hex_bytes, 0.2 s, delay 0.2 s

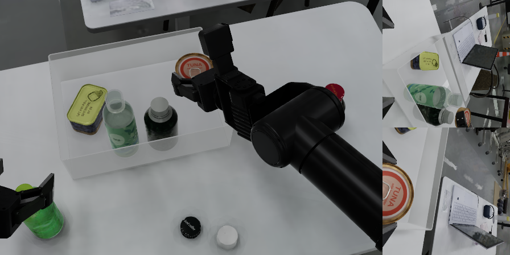R 6 736 576, -42 50 76, 88 0 48, 76. L -269 704 342, 26 47 84, 96 0 -29, 87. Camera 867, 0 85 52, 100 0 0

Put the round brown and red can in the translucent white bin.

7B580385F8008008006E275C8137657FB83F7F92D1
